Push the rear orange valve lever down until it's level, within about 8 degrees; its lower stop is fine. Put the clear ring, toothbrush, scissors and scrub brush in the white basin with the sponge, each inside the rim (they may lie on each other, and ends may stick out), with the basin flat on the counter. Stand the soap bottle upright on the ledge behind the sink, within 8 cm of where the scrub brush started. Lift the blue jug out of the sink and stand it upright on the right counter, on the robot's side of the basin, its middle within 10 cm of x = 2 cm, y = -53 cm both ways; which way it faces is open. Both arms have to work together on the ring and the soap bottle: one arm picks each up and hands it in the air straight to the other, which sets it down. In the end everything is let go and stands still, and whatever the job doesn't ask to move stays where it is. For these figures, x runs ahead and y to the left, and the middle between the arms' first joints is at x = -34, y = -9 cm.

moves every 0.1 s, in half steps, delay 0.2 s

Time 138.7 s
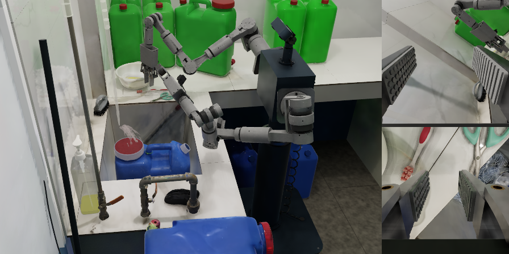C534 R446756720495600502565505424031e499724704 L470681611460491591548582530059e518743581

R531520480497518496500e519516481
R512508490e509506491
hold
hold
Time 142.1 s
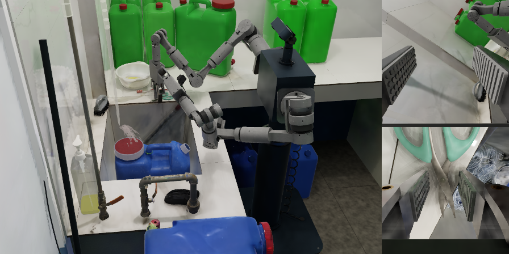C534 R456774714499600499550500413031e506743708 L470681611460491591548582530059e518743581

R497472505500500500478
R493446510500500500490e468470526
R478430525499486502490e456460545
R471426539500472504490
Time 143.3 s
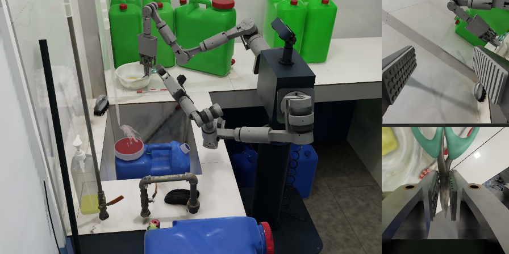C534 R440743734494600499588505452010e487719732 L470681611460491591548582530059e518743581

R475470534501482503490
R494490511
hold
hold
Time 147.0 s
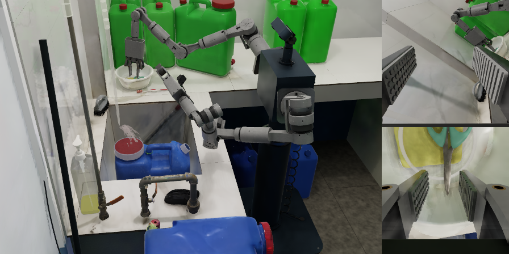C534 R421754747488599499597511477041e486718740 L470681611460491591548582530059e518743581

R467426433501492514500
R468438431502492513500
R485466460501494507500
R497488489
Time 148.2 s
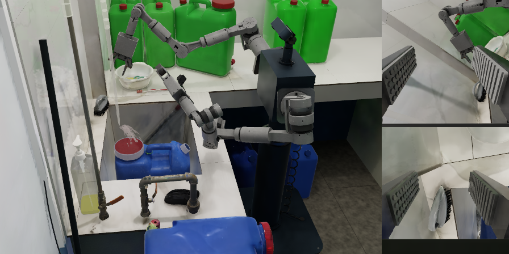C534 R400740712456590501590544497053e489714721 L470681611460491591548582530059e518743581

R481522390499484520500e529540459
R496510455498492508500e513518484
R499504493
hold
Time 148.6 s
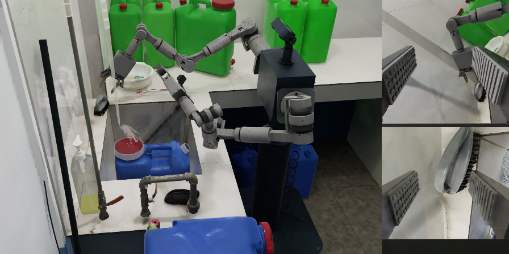C534 R394745689443582495582558507053e495724711 L470681611460491591548582530059e518743581

hold
hold
R492508498500508500500
R486518497501516498500
R484520496501518498500
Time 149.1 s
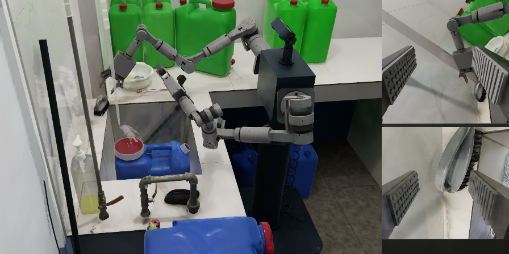C534 R393746690442581496581558504053e496724710 L470681611460491591548582530059e518743581

R485518494500518500500
R484520496500518500500
R484520496500518500500
R484520496500518500500
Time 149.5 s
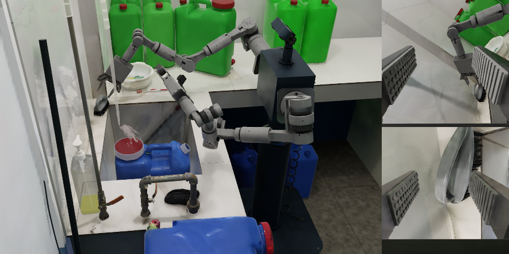C534 R390751690443582504582557494053e496721709 L470681611460491591548582530059e518743581

R485520494500518500500
R486518497501510498500e492472507
R488514501e491484513
R487512507
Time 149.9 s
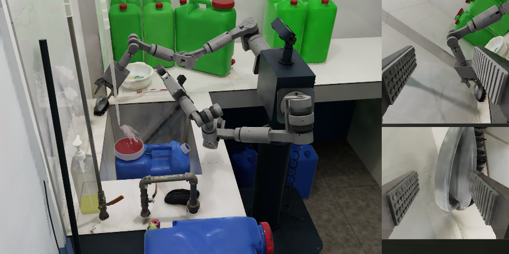C534 R387756688444582511581557484053e495716707 L470681611460491591548582530059e518743581

R489516503
R492514503
R494510503
R497506501499500502460
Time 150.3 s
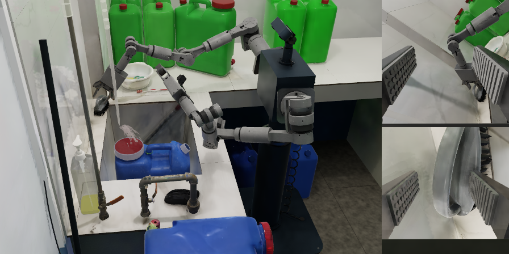C534 R384759689444582512581557484053e494713708 L470681611460491591548582530059e518743581

R500502500500500500460
R498500499500500500460
R500500500500500500476
R500500500500500500487
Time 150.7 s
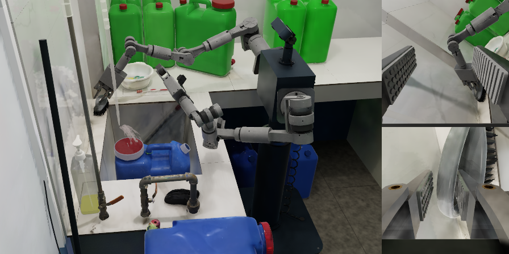C534 R383758688443581511580558484013e494713708 L470681611460491591548582530059e518743581

R500500500500500500487
R500500500500500500487
R519482508
R537466515
R545450535
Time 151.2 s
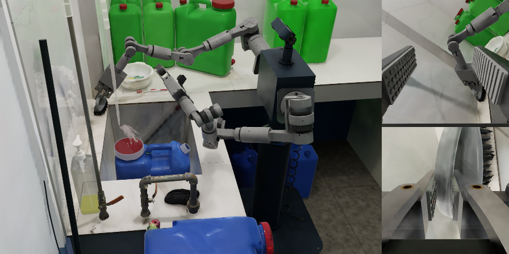C534 R384757689443582511580558484013e494714708 L470681611460491591548582530059e518743581

R550440551
R543434564501502503490
R539432572e485510542
R535432579499504502490e479500548
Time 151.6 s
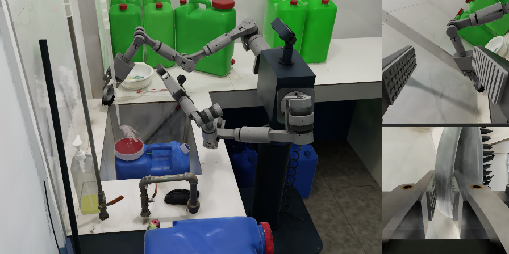C534 R394747697444582511580558484013e495722711 L470681611460491591548582530059e518743581

R530432586
R528434585
R527434586500504500490
R523434589
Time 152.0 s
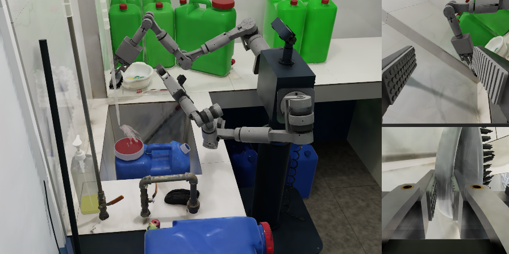C534 R402733714443582512580558483013e491722720 L470681611460491591548582530059e518743581

R523434589499504502490
R522434591
R521436590
R517440584502504501490
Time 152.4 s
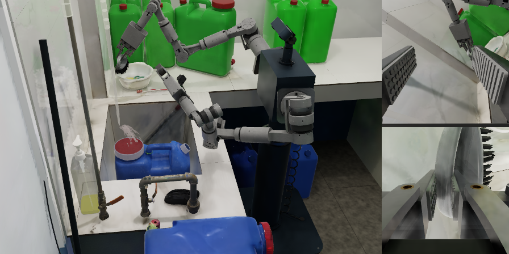C534 R409719735445582513580557481013e487716731 L470681611460491591548582530059e518743581

R517446579
R509468543
R501490514
hold
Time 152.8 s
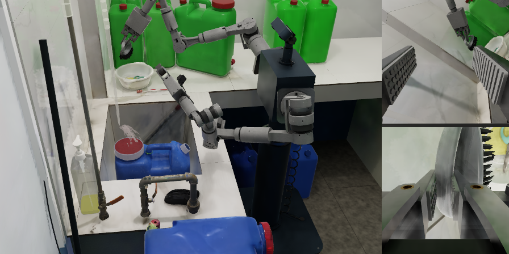C534 R412710749445582515579557480013e485710740 L470681611460491591548582530059e518743581

hold
R496524500e502522496
R490582506497496501490e512578490
R492650520497494501490e530636486
R507686542e549664488
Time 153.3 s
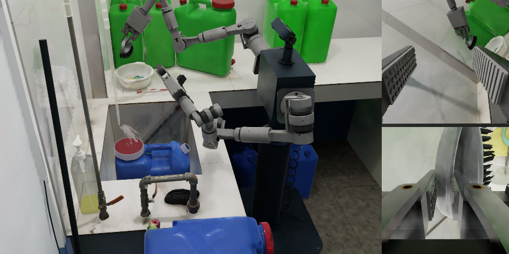C534 R412712749444581514579558480013e486713740 L470681611460491591548582530059e518743581

R527676555499504497490e559648490
R528620546501506498490e548598496
R515552519e522542498
R504510502
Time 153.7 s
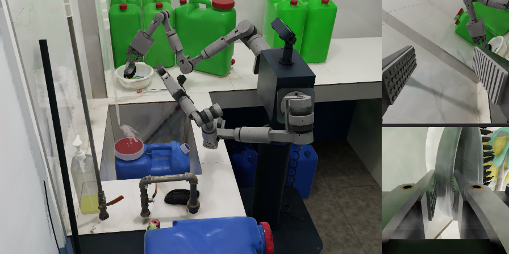C534 R414746758444582513579557480013e494740738 L470681611460491591548582530059e518743581

hold
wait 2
R502512501
R501522503498502499490
R500512500498502499532
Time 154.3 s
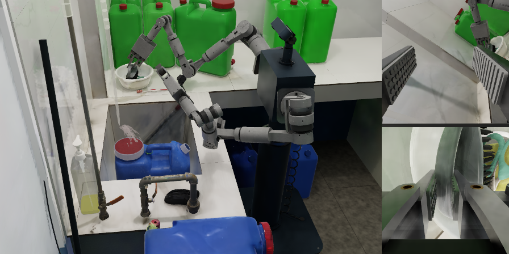C534 R415750760444582514579558480013e496745738 L470681611460491591548582530059e518743581

R500504500500500500532
R500500500500500500529
R500500500500500500510
hold
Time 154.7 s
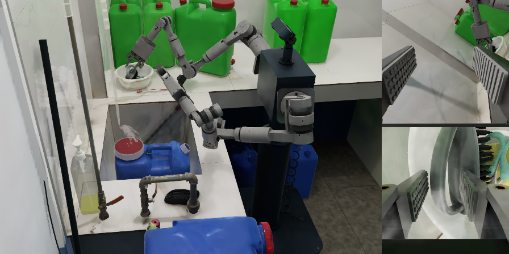C534 R414751760444582514579558479043e497746737 L470681611460491591548582530059e518743581

hold
hold
R511480497498502499500
R522460493
R529442488494514495493
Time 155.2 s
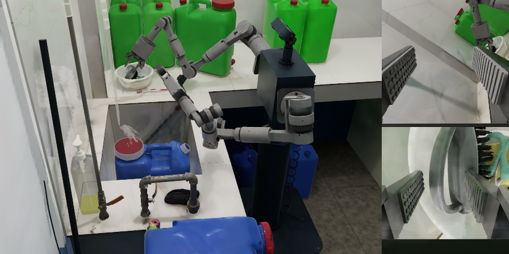C534 R415751760445582514579557479043e496745737 L470681611460491591548582530059e518743581

R537434486489526490493
R541430478489528490494
R546434477489528490500
R548442473489526492500
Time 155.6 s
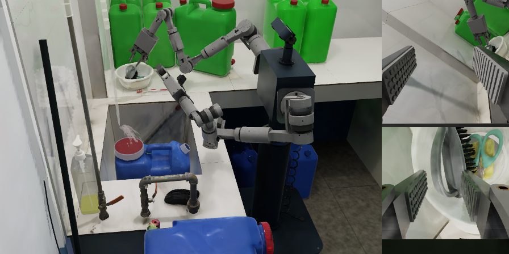C534 R422741757451586516579551465036e492735735 L470681611460491591548582530059e518743581

R549448471489526492500
R527470483494514495500
R505488496
hold
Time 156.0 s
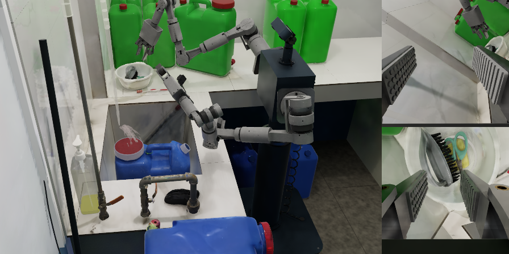C534 R432730752461590517574542447035e489723730 L470681611460491591548582530059e518743581

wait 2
R505510498496506498500e503504495
R522536489486522493500e507516483
R541566474475540487500e514528469
R561590462470554480500e523538456
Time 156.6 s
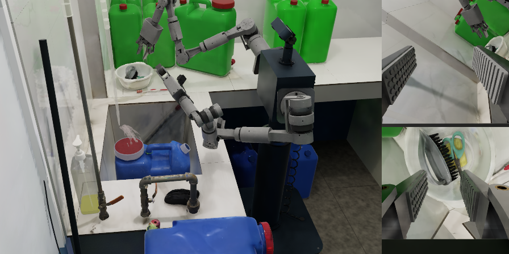C534 R434730752463591517571540442035e489723729 L470681611460491591548582530059e518743581

R576600454470562475500e529542450
R582600451472564472500e531542449
R580588452476558472500e530536455
R566566460484546476500e526528464
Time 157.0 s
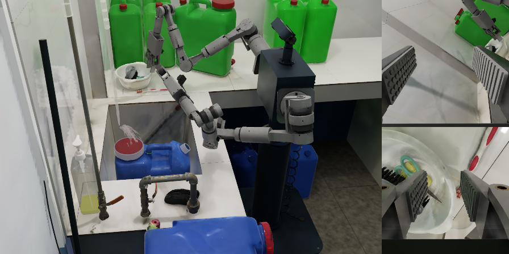C534 R447749744483598508543515411035e493729721 L470681611460491591548582530059e518743581

R543540475490528484500e517516477
R517516489497510494500e507506490
R504504497
hold
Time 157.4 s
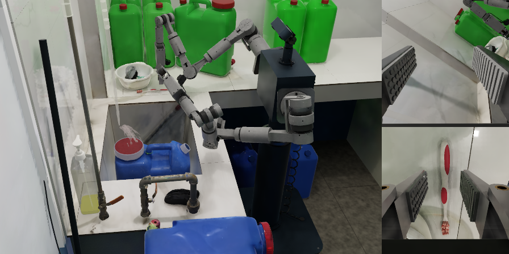C534 R459760737498600500518500402035e497735714 L470681611460491591548582530059e518743581

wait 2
R502508501
R503518504
R504522505
R505522503501498498500
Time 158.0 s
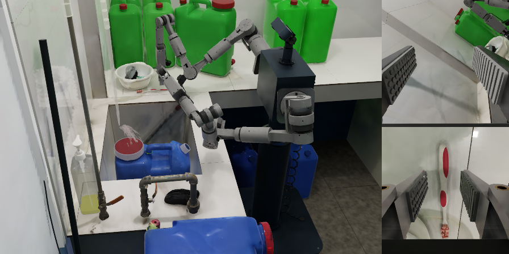C534 R459762737499600500517500401035e498736714 L470681611460491591548582530059e518743581

R505522503
R504524505
R503522504
R502522501
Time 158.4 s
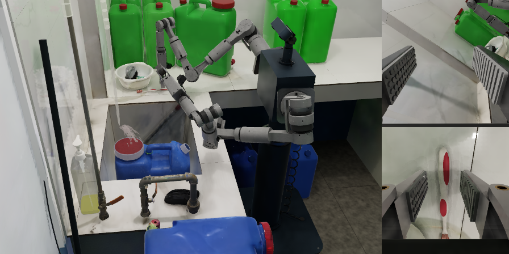C534 R460766738500600500517500402035e500739714 L470681611460491591548582530059e518743581

R500520500
R501520498
R501518498e506520514
R500514500e504520518
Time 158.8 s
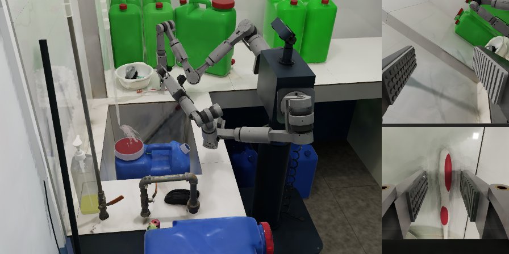C534 R461771738500600500518500402035e501742714 L470681611460491591548582530059e518743581

R500508504500498500464
R502502501500500500464
R502500501500500500475
R500500500500500500487
